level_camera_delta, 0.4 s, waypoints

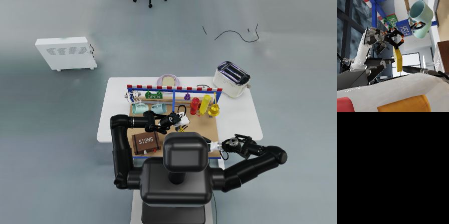R 159 1100 457, -76 -23 60, -33 94 -6, 30, tips -44 118 188, -51 176 199, -51 123 149, -71 125 142, -93 128 136. L 78 1079 508, -6 95 -31, 63 27 73, 37, tips -1 132 172, 4 193 184, 17 140 131, 32 150 122, 53 158 115. Camera 1299, 0 86 51, 100 0 0

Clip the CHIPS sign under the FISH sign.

R482503494480508508507t500500500i500500500 L501501499499500500463i500500500l500500500
